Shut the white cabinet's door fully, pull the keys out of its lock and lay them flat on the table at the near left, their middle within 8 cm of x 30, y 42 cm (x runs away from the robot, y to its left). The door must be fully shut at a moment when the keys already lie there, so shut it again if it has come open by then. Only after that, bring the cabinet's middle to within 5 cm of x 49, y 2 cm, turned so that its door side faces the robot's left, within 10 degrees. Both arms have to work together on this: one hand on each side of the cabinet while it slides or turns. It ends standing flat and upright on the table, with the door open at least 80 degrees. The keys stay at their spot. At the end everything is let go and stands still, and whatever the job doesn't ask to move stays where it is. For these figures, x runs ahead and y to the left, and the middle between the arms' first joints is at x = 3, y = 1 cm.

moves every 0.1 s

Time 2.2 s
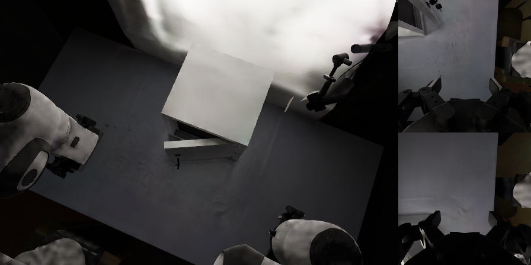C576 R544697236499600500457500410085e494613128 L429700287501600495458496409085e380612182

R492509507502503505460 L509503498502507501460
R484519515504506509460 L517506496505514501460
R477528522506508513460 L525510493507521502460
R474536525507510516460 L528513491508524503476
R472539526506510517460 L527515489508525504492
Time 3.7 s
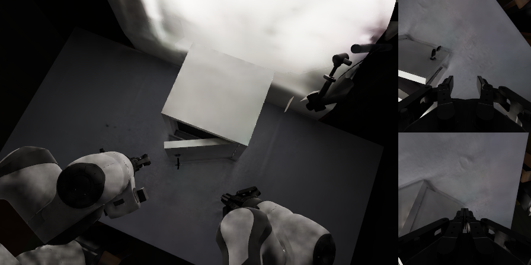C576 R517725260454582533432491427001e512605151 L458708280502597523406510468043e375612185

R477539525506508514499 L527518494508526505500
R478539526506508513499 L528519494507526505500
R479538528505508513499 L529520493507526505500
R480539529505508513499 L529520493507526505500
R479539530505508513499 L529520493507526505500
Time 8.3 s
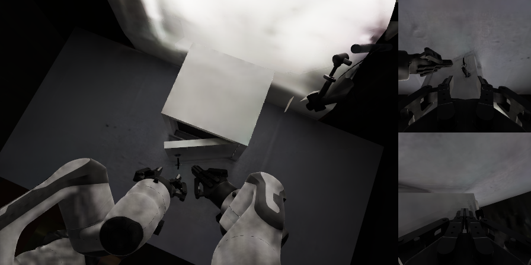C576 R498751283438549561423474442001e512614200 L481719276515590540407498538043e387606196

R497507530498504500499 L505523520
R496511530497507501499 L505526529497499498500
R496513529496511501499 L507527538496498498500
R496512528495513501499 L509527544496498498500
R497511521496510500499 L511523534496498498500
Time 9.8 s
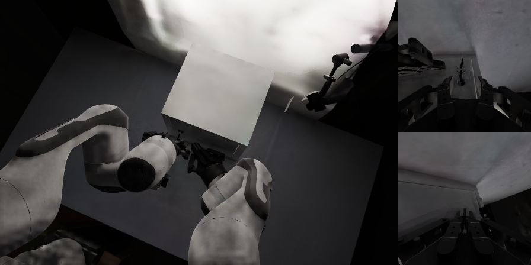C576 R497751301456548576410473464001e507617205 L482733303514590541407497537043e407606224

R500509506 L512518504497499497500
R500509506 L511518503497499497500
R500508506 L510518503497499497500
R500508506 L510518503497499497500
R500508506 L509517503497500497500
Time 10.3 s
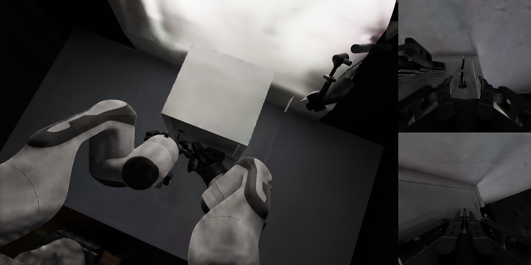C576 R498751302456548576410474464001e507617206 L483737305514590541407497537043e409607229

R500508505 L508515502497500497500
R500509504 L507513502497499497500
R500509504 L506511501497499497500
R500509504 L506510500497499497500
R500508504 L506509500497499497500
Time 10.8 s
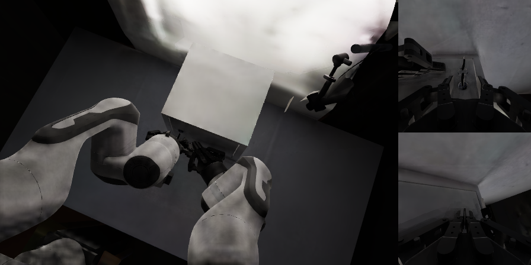C576 R498752302456549575410474465001e507617207 L484738305514590541407497537043e410607232

R499506503 L506509500497499497500
R500503503 L505509500497499498500
R501501502 L504507500
R501499502 L504504499
R502498502 L503501499
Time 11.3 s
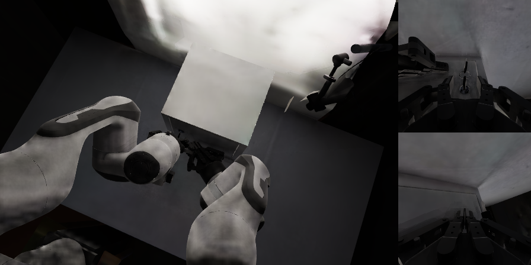C576 R497753302456550575410473465001e507618208 L485741306516591539407500537043e411608235

R502498502 L502498499
R502498502 L501497499
R502498502 L499497499
R502498502 L498498499
R502498502 L497498499
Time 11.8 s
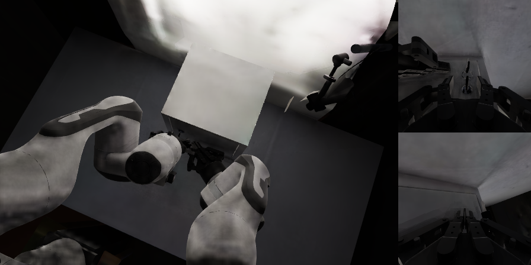C576 R497753302456550575410473465001e507618208 L486740306516591539407501537043e411608235

R502498502 L497498499
R502498502 L497498499
R502498502 L498498499
R502498502 L498498499
R502498502 L498498499
R502498502 L498498499
R502498502 L498498499
R502498502 L498499499
R502498502 L497500498
R502498502 L498500498
R502498502 L498500499
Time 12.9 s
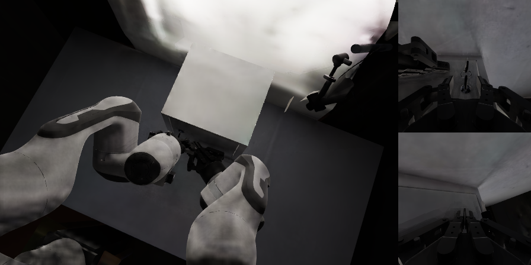C576 R497753302456550575410473465001e507618208 L485740305516591539407500537043e411608234

R502498502 L500500500
R502498502 L500500500
R502498502
R502498502
R502498502 L501501500500501500460
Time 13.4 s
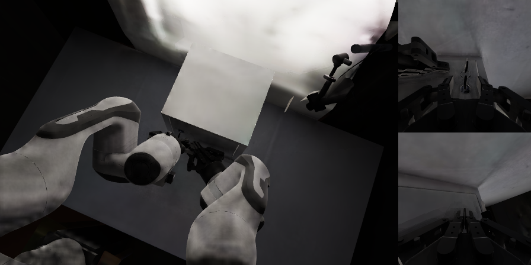C576 R497753302456550575410473465001e507618208 L485740305515591539407500536042e411608234

R502498502 L501501500500501500460
R502498502 L501501500500501500460
R502498502 L500501500500501500475
R502498502 L500501500500501500491
R502498502 L501501500500501500494
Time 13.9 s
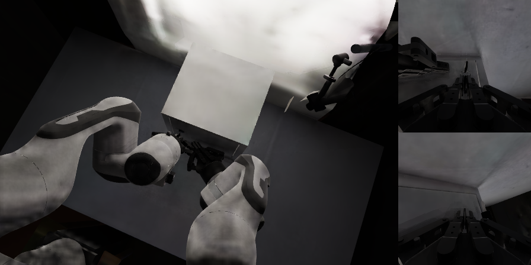C576 R497753303456550575410473465001e507618208 L485740305515591539407500536006e411608234

R502498502 L501500500500501500494
R502498502 L501500500500501500494
R502498502
R502498502
R502498502
R502498502
R502498502 L500500497
R502498503 L498500494
R503498504 L496500489
R503498505 L495500484
R504498507 L493500479
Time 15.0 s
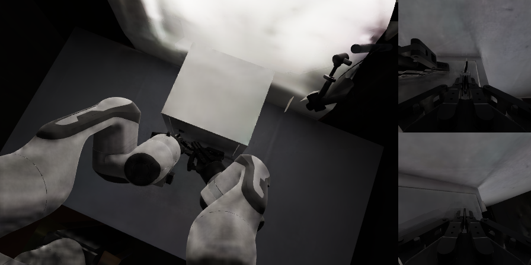C576 R497753303456550575410473465001e507618208 L485740305515591539407500537006e410608233

R504498508 L491501475
R504498509 L490500472
R504498509 L490499473
R504498509 L491498476
R504498508 L491496480
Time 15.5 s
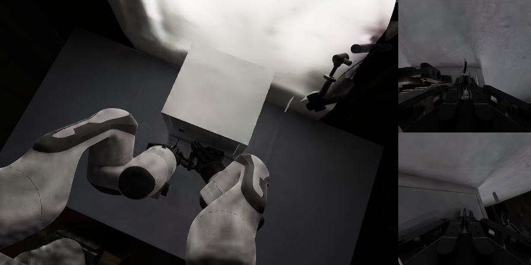C576 R497753303456550575410473466001e507618208 L482741296515592537407500538006e409607229

R504498508 L493495487
R504498507 L493495489
R504498506 L494495490
R503498505 L495496490
R503498505 L495496489
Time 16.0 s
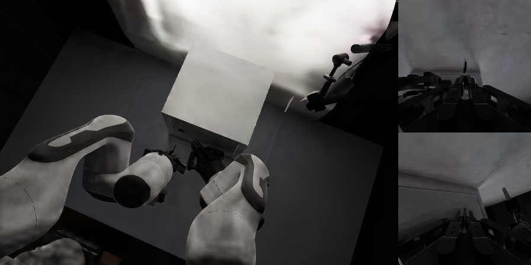C576 R497753303456550575410473466001e507618208 L480741293515591537407500538006e408606226

R503498504 L496496489
R503498503 L495496489
R503498503 L496496491
R503498503 L497495494
R503498503 L498495496
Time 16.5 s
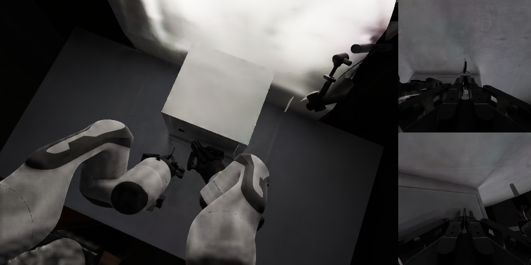C576 R497753303456550575410473466001e507618208 L479741290515591537407500538006e407605223

R503498503 L499495498
R503498503 L500496499
R503498503 L500497499
R503498503 L500497499
R503498503 L499498499
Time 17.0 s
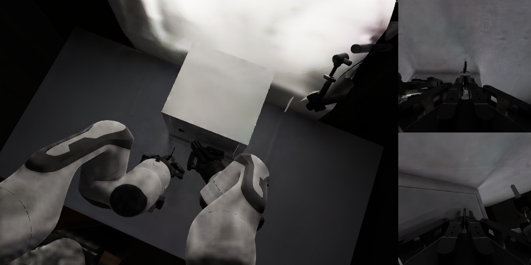C576 R497753303456550575410473466001e507618208 L479740289515591538407500537006e407605222

R503498503
R503498503
R503498503
R503498503
R503498503
R503498503
R507497489500499499499 L488503502496496503494
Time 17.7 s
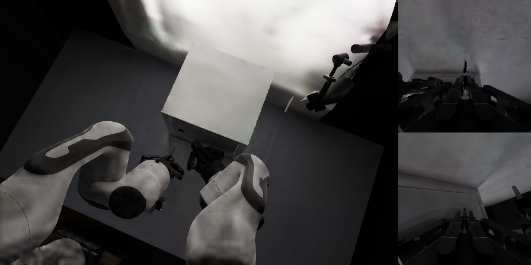C576 R497753303456550575410473466001e507618208 L479740289516591539407500537006e406605221

R512495475500498498499 L475505503492493506494
R516494464500497497499 L467506504490491509494
R525486459499492495499 L460506503489490511494
R531476457499487492499 L458506501489490511494
R532470462499486492499 L462505499489491510494
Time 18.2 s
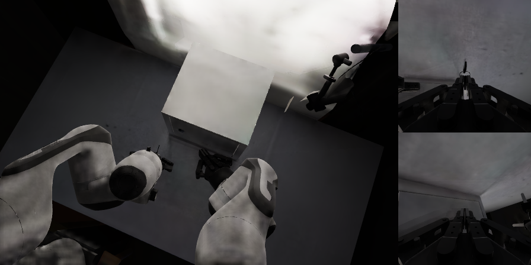C576 R505754296455556570411477461001e509616205 L467742292502595530403494525006e404605220

R534464466499486492499 L462506498488491510494
R533464466498485492499 L462507498487490510494
R529467467497485492499 L464507498487491510494
R530468467497485491499 L465506499486491510494
R530469466496484491499 L466506500486490510494
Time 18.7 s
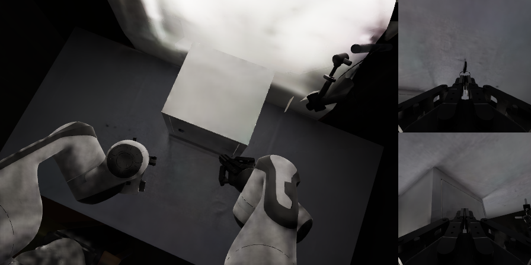C576 R520745290452565559416487447001e514611194 L451745292486598517402484512006e402605219

R527472466496484492499 L469505501486491509494
R528472466496484492499 L469507501485490508494
R529472466497484492499 L468509502484490508494
R527474467497485492499 L469511502484490508494
R529473472496484492540 L466514503482489509494
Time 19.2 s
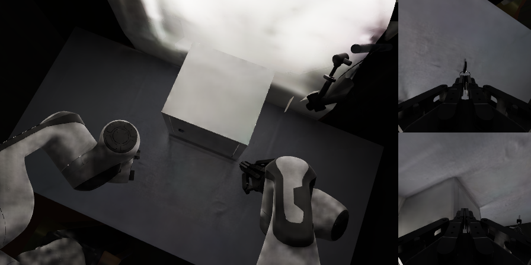C576 R535737283453575546426495433002e517608185 L437745292473596502404473501006e402605221

R529473476496482492540 L464516503481488510494
R521477481496484494540 L472516503483490508494
R516482497496486495540 L473516504483490507494
R512488510496487495540 L474516503483490507494
R509493517495487496540 L474514502483490507494
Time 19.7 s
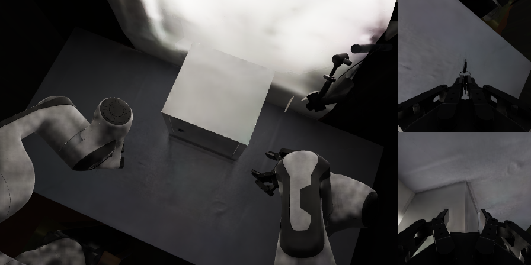C576 R545727285455581538436501423063e519607183 L423747294462591485408460493006e404606229

R509499526494487495529 L474514502483489507494
R510504531493487495516 L474514503483489507494
R510507535492488495500 L474514503483489507494
R507509525493490496500 L482513502485492504494
R508509525493490496500 L481515502485492504494
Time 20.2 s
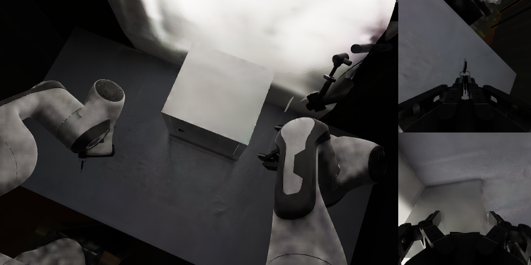C576 R549725300458585531445503416085e519612195 L411750295455584469415450487006e406609239

R510507525493490496500 L479517502485491505494
R512503529493489495500 L474519502484490506494
R510502522493491496500 L480518502486491504494
R510503524493491496500 L478522503486491504494
R511504526493491496500 L475526503486491504494
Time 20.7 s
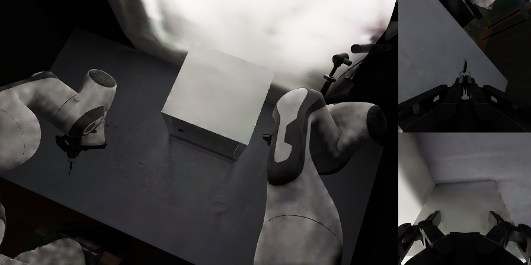C576 R552724314461589525453504412085e520618206 L400754295453576455421441484006e407613249

R512503528493490495500 L473527503486491505494
R512504521493492496500 L478525503487492504494
R508505518494494497500 L485523503489495503494
R504506512494495499500 L492520503491497501494
R502505508494496499500 L497516502492498500494
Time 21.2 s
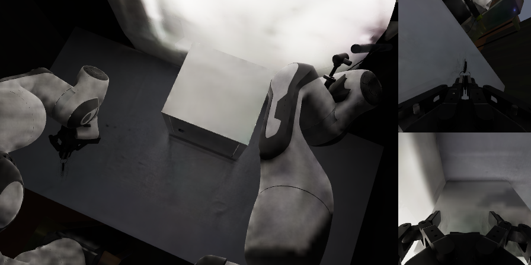C576 R553724325463591521459504409085e520625215 L392760296453570446425436483006e408619259

R501503505495497500500 L498513502493498500494
R502503502495497500500 L498511501494498500494
R503502498495497500500 L498510501494498499494
R504502496495498500500 L499510500494498499494
R505502495495498500500 L499510500494498499494
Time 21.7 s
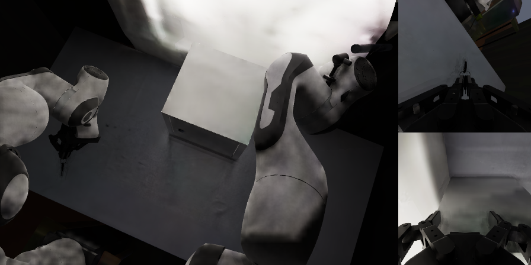C576 R551725332464591519461504408085e520629219 L391762296452568444426435483006e409621262

R504503495495498500500 L499510500494498499494
R503503495495498500500 L499510500494498499494
R503503494495498500500 L500509500494499499534
R502502492496498500500 L501508500494499499534
R502502491496499500500 L502507500495499499534
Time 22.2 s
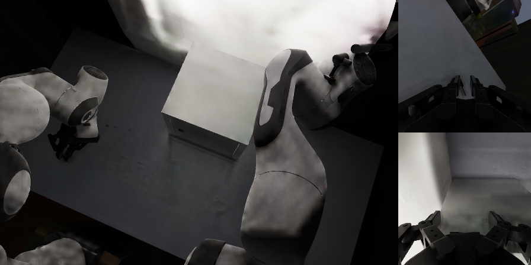C576 R551725334464592518462503408085e521630221 L390763296452567443427434483026e409622263

R501502490496499501500 L502506500495499499520
R501502489496499501500 L502506500495499499508
R501502489496499501500 L502506500495499499500
R501502489496499501500 L503506500496499498500
R502501491 L503504500
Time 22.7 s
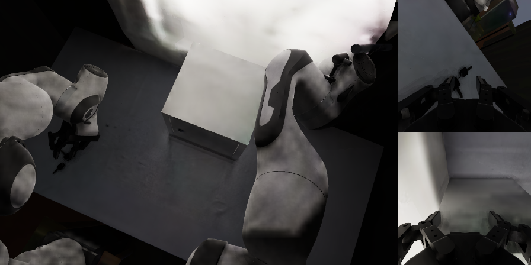C576 R551725332463592516462501407085e521631221 L390765296453565440426434486040e409624265

R503500494 L503501500
R503499496 L503498499
R502499498 L502497499
L501497499
L500497499
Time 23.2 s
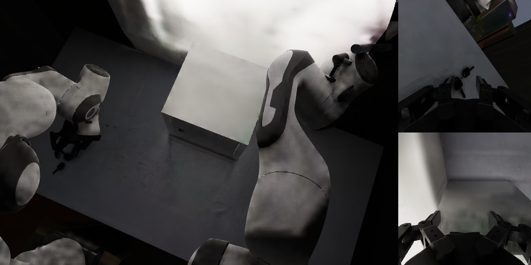C576 R552726331463592514462499407085e522631221 L390766297453565440426434487040e410625266

L499497499
L499497499
L500497499
L500497499
L500498498
L500498498
L500499497
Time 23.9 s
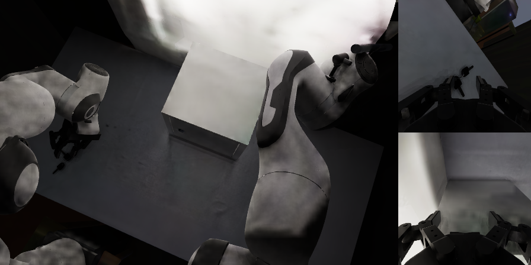C576 R552726331463592514462499407085e522631221 L390765297454565440426434486040e410625266

L500500497
L500501497
hold
hold
hold
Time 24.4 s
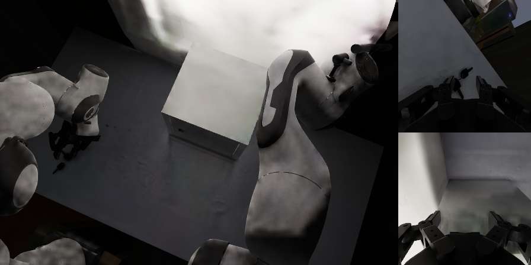C576 R552725331464592515462500407085e522630221 L390765296454565440426434486040e410624265

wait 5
L510484511502499500500
L519468519502497499500
L529461526504495498540
L535460530505493497540
L535467528505492497540
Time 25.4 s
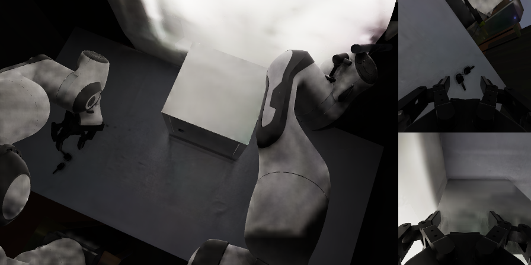C576 R552725331463592514462499407085e522630221 L398756303459570441424438479061e409621261

L536475526505490497530
L537481525505489497517
L538485525505488497500
L539485526505487497500
L540485526505487497500
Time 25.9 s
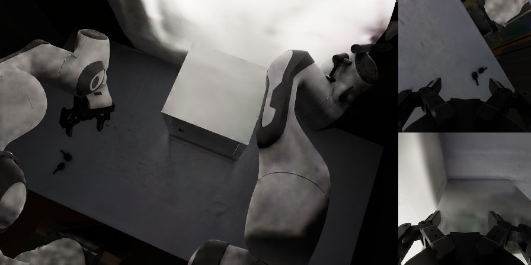C576 R552725331463592514462499407085e522630220 L411749311472577443423447466085e409619259

L540484526506486497500
L540484526506486497500
L541484526506486497500
L540484526506487497500
L541484527506487497500
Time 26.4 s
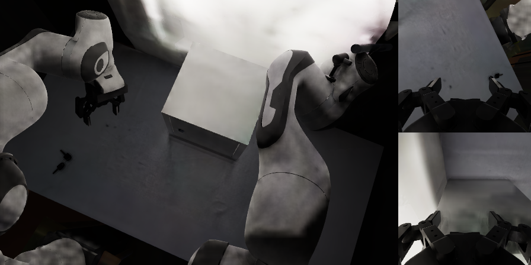C576 R552725331463592514462499407085e522630220 L427742322488585448426458448085e410619259

L541485527506487496500
L541486527506486496500
L541487528506486496500
L541487528507486496500
L541488528507486496500
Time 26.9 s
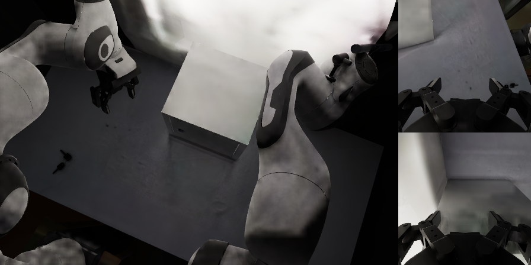C576 R552725331463592514462499407085e522630220 L441736330502589454431468435085e410619259

L542488528507486496500
L542488528506486496500
L542488528506487496500
L542489529506487496500
L543490529506487496500
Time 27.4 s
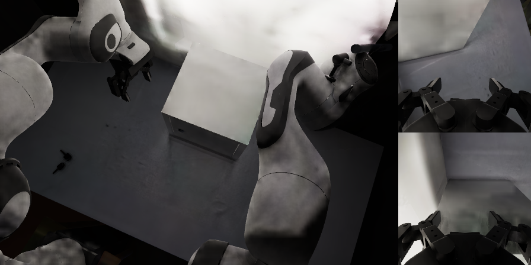C576 R552725331464592514462500407085e522630220 L457729341516593466441482421085e412619258

L543492529506486496500
L545495528506486496500
L546498527505487496500
L545500525504488496500
L534504519502491497500
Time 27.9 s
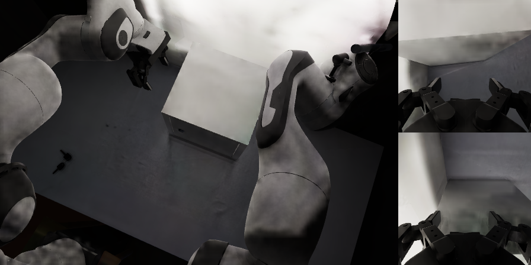C576 R552725331464592514462500407085e522630220 L472724349527594478452493412085e414620258

L531507517502492498500
L527509515501493498500
L526509514501493499500
L525509512501494499500
L523509511500495499500
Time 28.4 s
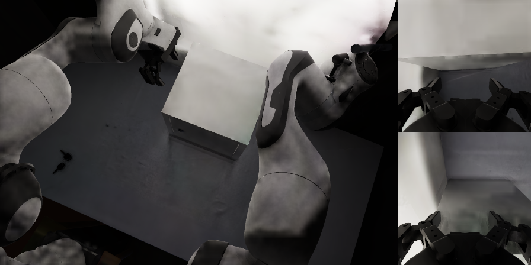C576 R552725331464592514462500407085e522630220 L479723352531594484458498409085e416621259

L520509510500496499500
L518509510499496499500
L517509510500496499500
L517509510500496499500
L516509509500496500500
